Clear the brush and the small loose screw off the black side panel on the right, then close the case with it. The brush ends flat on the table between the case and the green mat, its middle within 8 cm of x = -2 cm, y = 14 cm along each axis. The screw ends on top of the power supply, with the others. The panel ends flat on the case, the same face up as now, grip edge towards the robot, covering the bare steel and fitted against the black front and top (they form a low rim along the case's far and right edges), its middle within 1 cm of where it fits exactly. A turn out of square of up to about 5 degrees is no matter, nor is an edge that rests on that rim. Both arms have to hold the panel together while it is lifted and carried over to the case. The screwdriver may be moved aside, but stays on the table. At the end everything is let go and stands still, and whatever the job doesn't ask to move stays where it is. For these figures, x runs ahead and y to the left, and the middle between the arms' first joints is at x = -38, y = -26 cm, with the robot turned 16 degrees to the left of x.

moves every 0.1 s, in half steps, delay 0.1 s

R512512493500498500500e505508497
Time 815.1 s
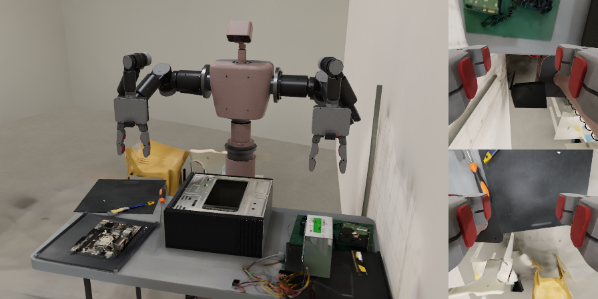C520 R396681723498600499403498523105e383628750 L604677666500600498403501523105e629625685

R542548478502490499500e517526493
R580588458502480499500e534546489
R606612449500472500500e546560488
R616616453496468501500e552562492
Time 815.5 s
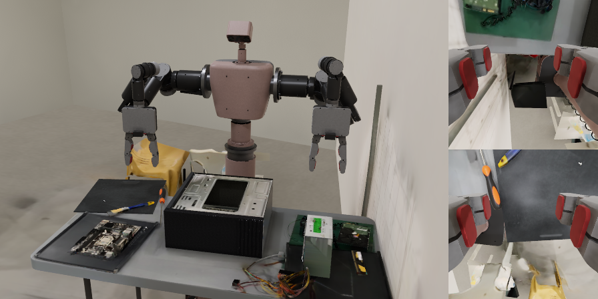C520 R409693714499600497401499512106e387634749 L604677666500600498403501523104e629625685

R607598465494470500500e547556498
R573562485496478499500e532536502
R527526499499492498500e511514501
R502508506
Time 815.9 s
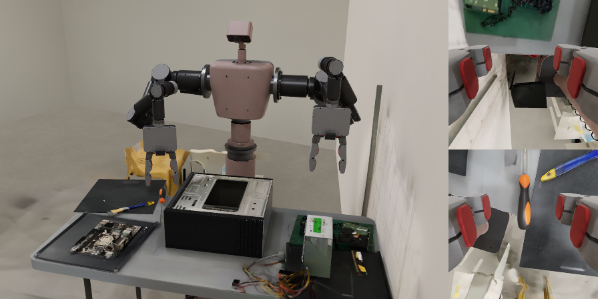C520 R429710706501600492400501492106e396644748 L604677666500600498403501523104e629625685

R495504505
R496504507
R498502507
R499502502
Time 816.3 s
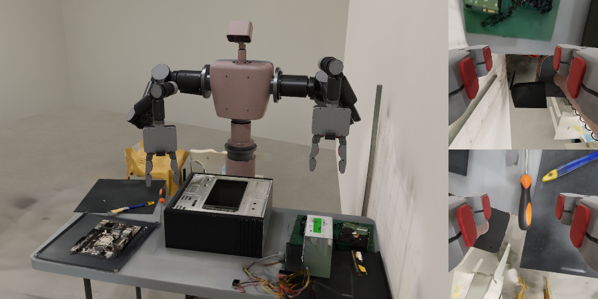C520 R429710706501600492400501493106e396644748 L604677666500600498403501523105e629625685

hold
hold
hold
hold
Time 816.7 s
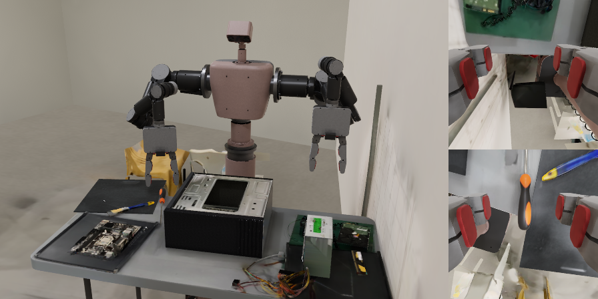C520 R429710706501600493400501493106e396644748 L604677666500600498403501523106e629625685

R498512501500502500460
R499524502500502500460
R499528504501502502481
R501528502501502502486
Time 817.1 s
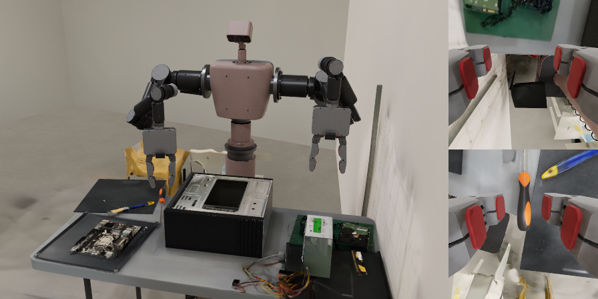C520 R428713707501600493400500494052e395646749 L604677666500600498403501523106e629625685

R501528502502502499508
R499524502
R498524501e509522512
R501526502e512526513
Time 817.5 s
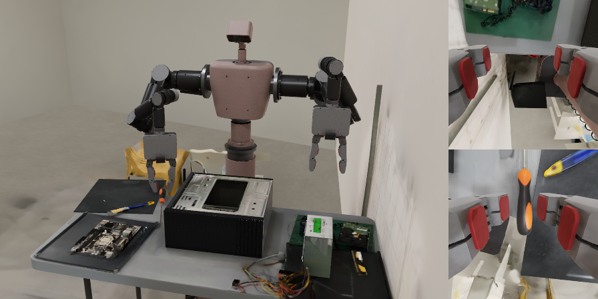C520 R428719707500600493400500495048e396649751 L604677666500600498403501523105e629625685

R505524503
R501522502
R498520501500500500506
R498518501
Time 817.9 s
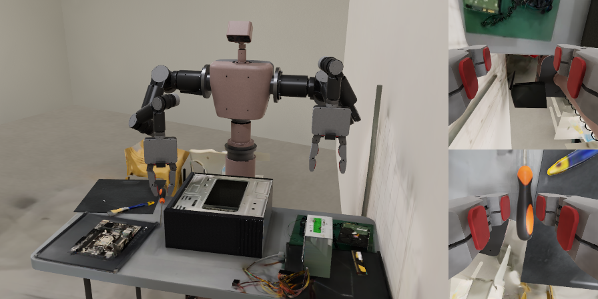C520 R429724707501600493400500495050e397653753 L604677666500600498403501523104e629625685

R501516502e511518510
R501516502e513518509
R502512501
R498504501500500500471
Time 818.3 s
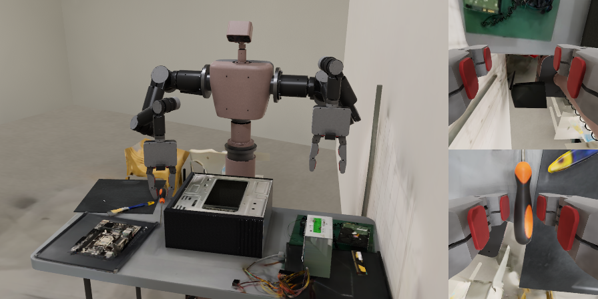C520 R428727707500600494400500495048e398655755 L604677666500600498403501523104e629625685

R500500500500500500471
hold
R500500500500500500511
hold
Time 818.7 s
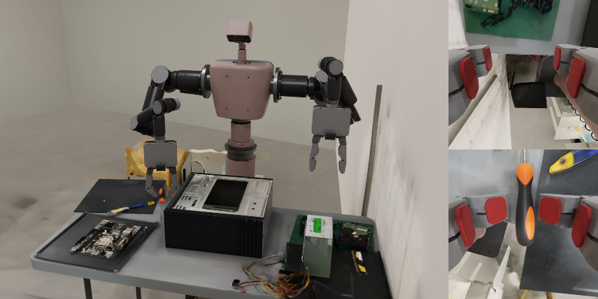C520 R428727707501600493400500495020e398655755 L604677666500600498403501523104e629625685

R500500500
R500500500500500500505
R503496495
hold
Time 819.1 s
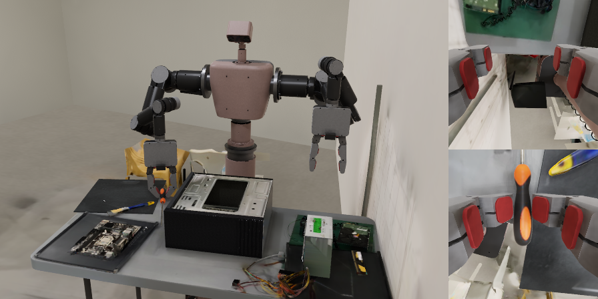C520 R429727706501600493400500495017e398655755 L604677666500600498403501523104e629625685

hold
hold
hold
hold
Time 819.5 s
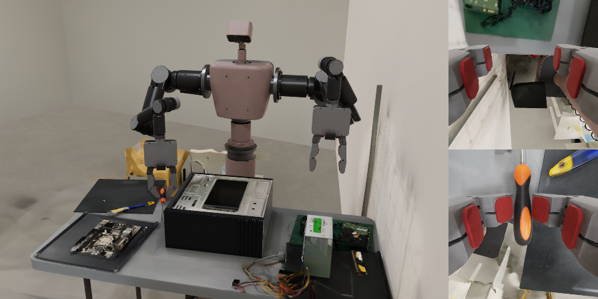C520 R429727706501600493400500495017e398655755 L604677666500600498403501523105e629625685

hold
hold
hold
hold
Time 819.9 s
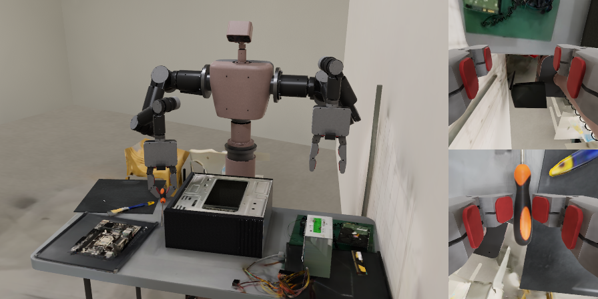C520 R429727706501600493400500495017e398655755 L604677666500600498403501523105e629625685

hold
hold
hold
hold
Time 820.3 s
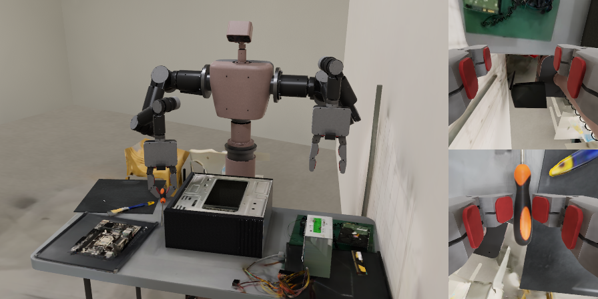C520 R429727706501600493400500495017e398655755 L604677666500600498403501523106e629625685

hold
hold
hold
hold
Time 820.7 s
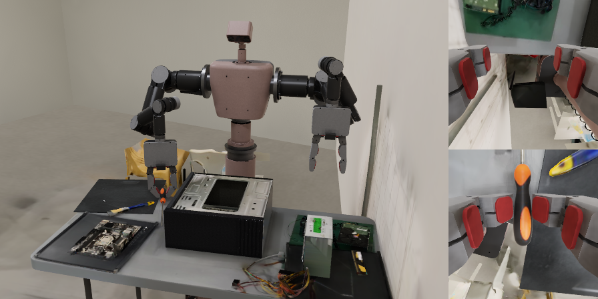C520 R429727706501600493400500495017e398655755 L604677666500600498403501523105e629625685

hold
hold
hold
hold
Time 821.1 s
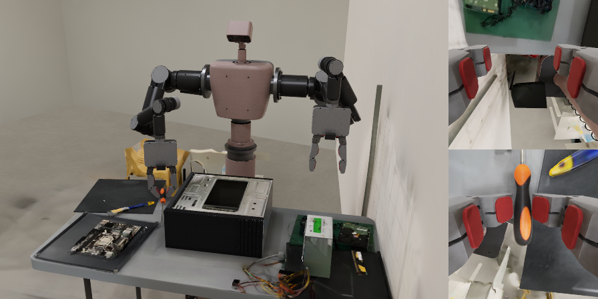C520 R429727706501600493400500495017e398655755 L604677666500600498403501523105e629625685

hold
hold
hold
hold
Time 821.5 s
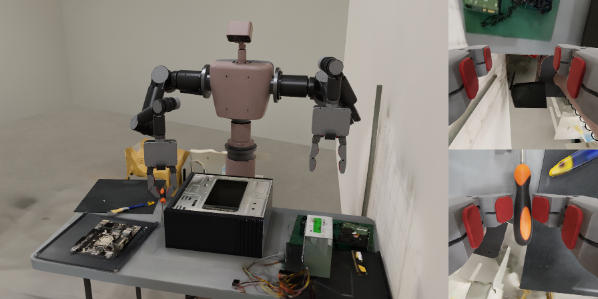C520 R429727706501600493400500495017e398655755 L604677666500600498403501523104e629625685

hold
hold
hold
hold
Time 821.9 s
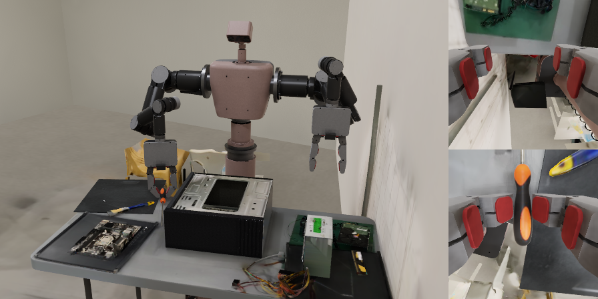C520 R429727706501600493400500495017e398655755 L604677666500600498403501523104e629625685

hold
hold
hold
hold
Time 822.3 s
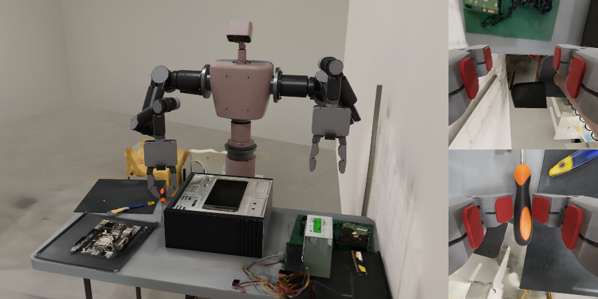C520 R429727706501600493400500495017e398655755 L604677666500600498403501523105e629625685

hold
hold
hold
hold
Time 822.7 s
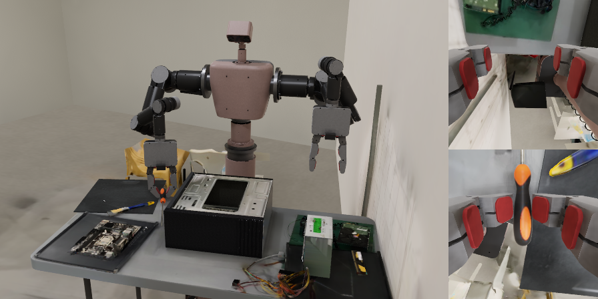C520 R429727706501600493400500495017e398655755 L604677666500600498403501523106e629625685

hold
hold
hold
hold
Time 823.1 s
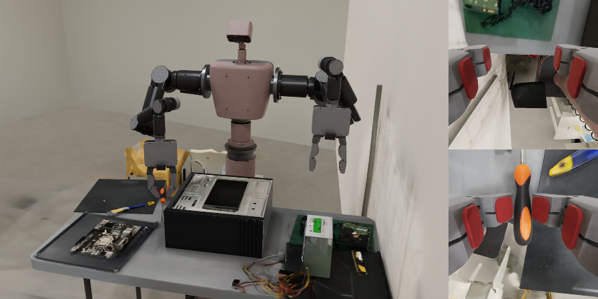C520 R429727706501600493400500495017e398655755 L604677666500600498403501523106e629625685

hold
hold
hold
hold
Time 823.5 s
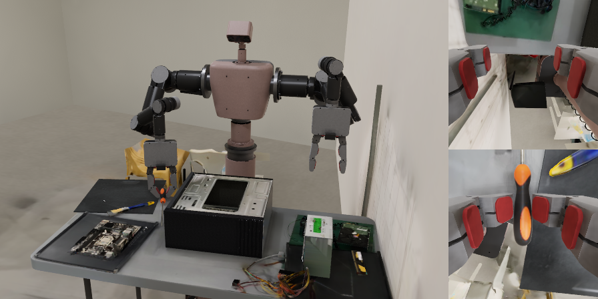C520 R429727706501600493400500495017e398655755 L604677666500600498403501523105e629625685

hold
hold
hold
hold
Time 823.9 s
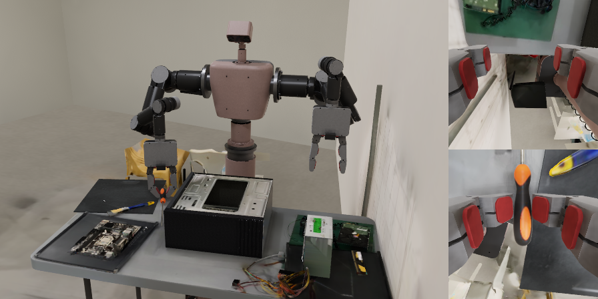C520 R429727706501600493400500495017e398655755 L604677666500600498403501523105e629625685

hold
hold
hold
hold
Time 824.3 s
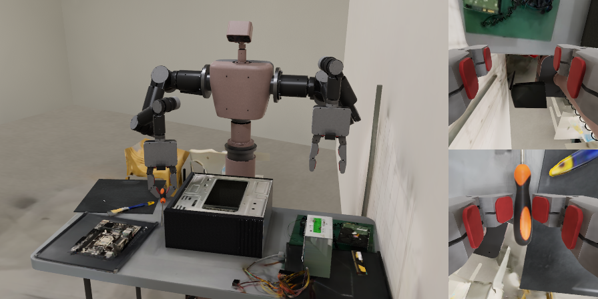C520 R429727706501600493400500495017e398655755 L604677666500600498403501523104e629625685

hold
hold
hold
hold
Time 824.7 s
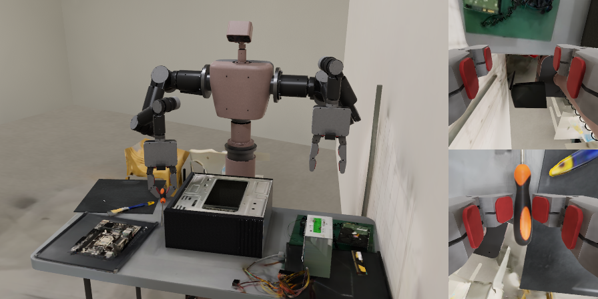C520 R429727706501600493400500495017e398655755 L604677666500600498403501523104e629625685

R500488500
R500476500
R500472500
R500474500
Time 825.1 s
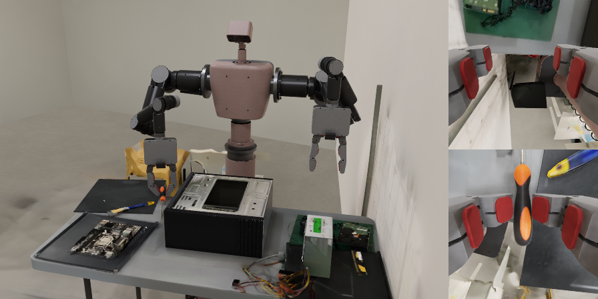C520 R429723706501600492400500495017e398653753 L604677666500600498403501523105e629625685

R501486498
hold
hold
hold
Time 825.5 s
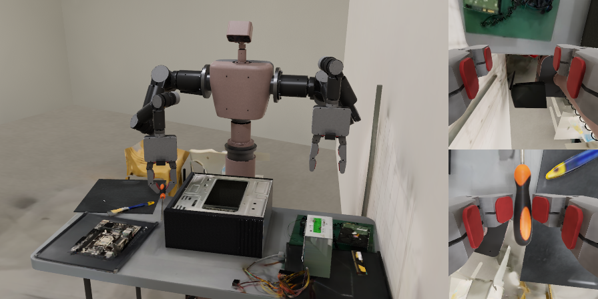C520 R429721706501600492400500494017e398652752 L604677666500600498403501523106e629625685

hold
hold
hold
hold
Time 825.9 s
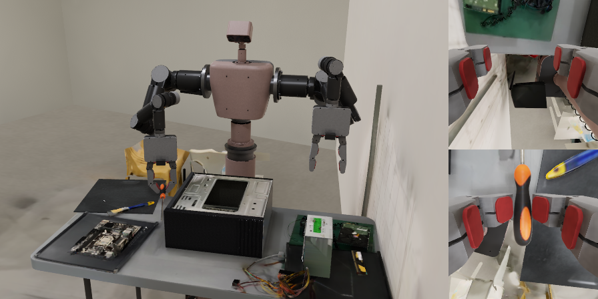C520 R429721706501600492400500494017e398652752 L604677666500600498403501523106e629625685

hold
hold
hold
hold
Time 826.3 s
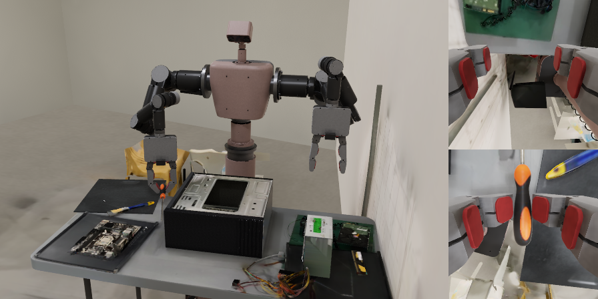C520 R429721706501600492400500494017e398652752 L604677666500600498403501523105e629625685

hold
hold
hold
hold
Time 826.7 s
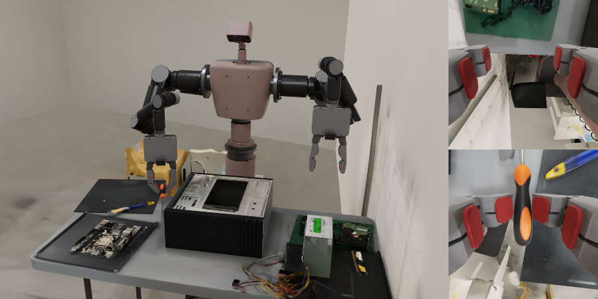C520 R429721706501600492400500494017e398652752 L604677666500600498403501523104e629625685

hold
hold
hold
hold
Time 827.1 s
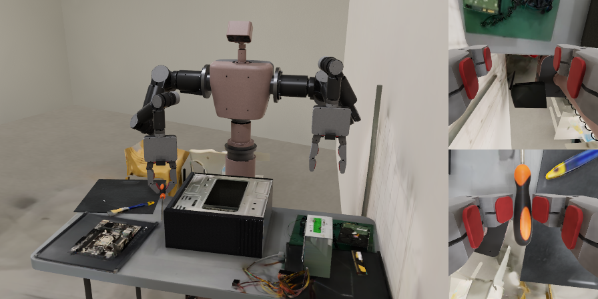C520 R429721706501600492400500494017e398652752 L604677666500600498403501523104e629625685

hold
hold
hold
hold
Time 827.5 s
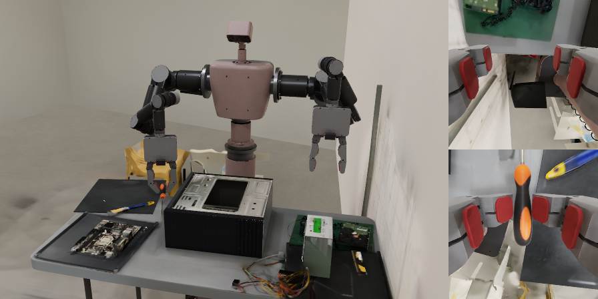C520 R429721706501600492400500494017e398652752 L604677666500600498403501523104e629625685

hold
hold
hold
hold
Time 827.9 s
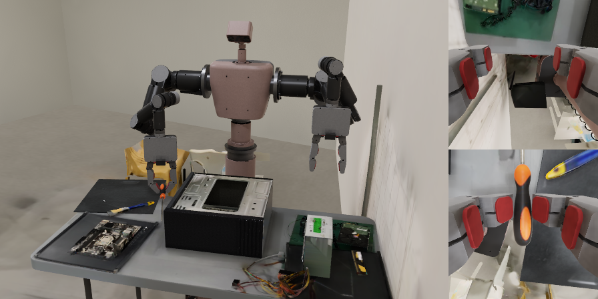C520 R429721706501600492400500494017e398652752 L604677666500600498403501523105e629625685

hold
hold
hold
hold
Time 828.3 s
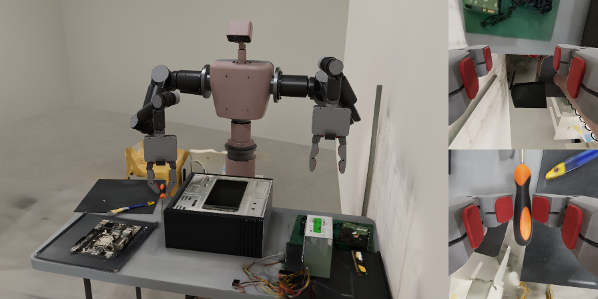C520 R429721706501600492400500494017e398652752 L604677666500600498403501523106e629625685

hold
hold
hold
R501500498e501498498
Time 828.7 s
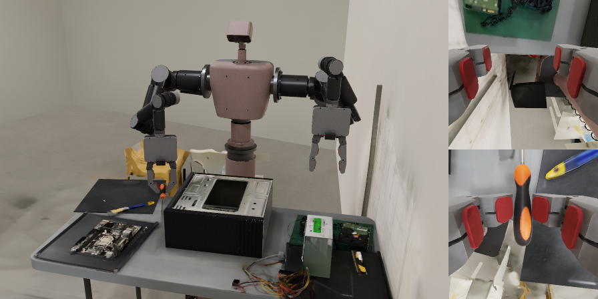C520 R429721706501600492400500494017e399652752 L604677666500600498403501523106e629625685

R505502486e504494493
R509504473e510488485
R512504461502502499500e517482477
R514504453e521474472
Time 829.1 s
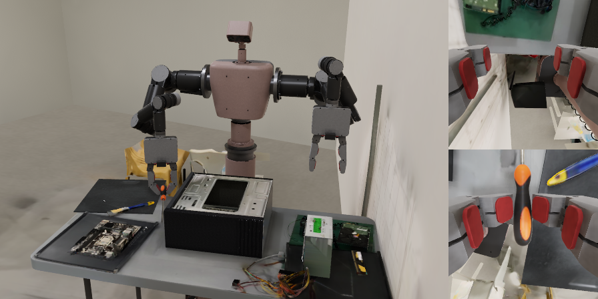C520 R430722701501600493400500495017e401650749 L604677666500600498403501523105e629625685

R516504444e523470469
R515502440502500499500e527466468
R513502441e531462467
R511502441500502500500e530462471
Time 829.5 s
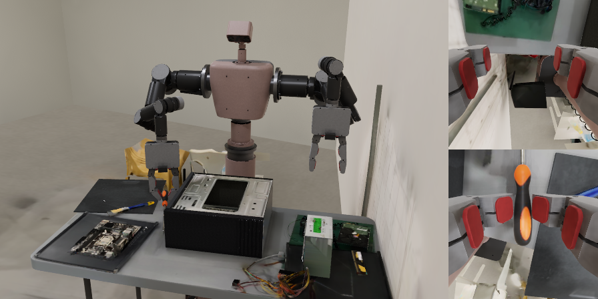C520 R433723690501600494400501495017e406644744 L604677666500600498403501523105e629625685

R508500444e528460474
R504498451e529460476
R501498456500502500500e527462478
R500498463e526464483
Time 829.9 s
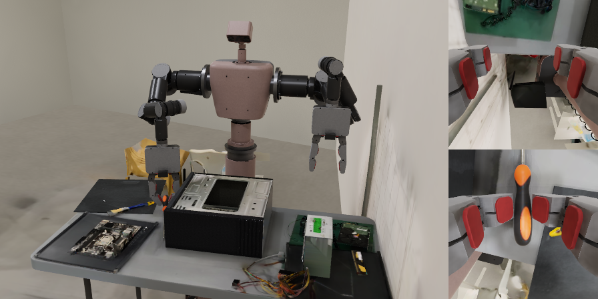C520 R434723677501600494400501496017e412635738 L604677666500600498403501523104e629625685

R497496472499502502500e521470486
R497498480e514478492
R497498488e511486495
Re505494497
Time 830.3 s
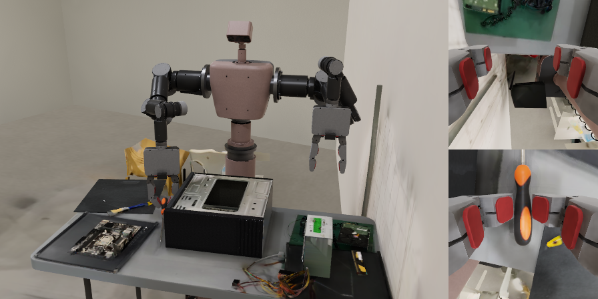C520 R434723673500600494400500497017e415630735 L604677666500600498403501523104e629625685

hold
hold
hold
hold
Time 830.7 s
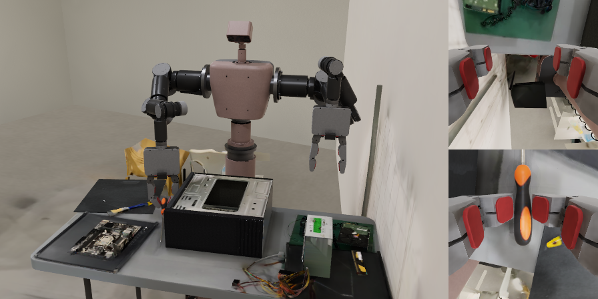C520 R434723672500600493400500497017e416629735 L604677666500600498403501523104e629625685

hold
R500512500
R500524500
R501524502
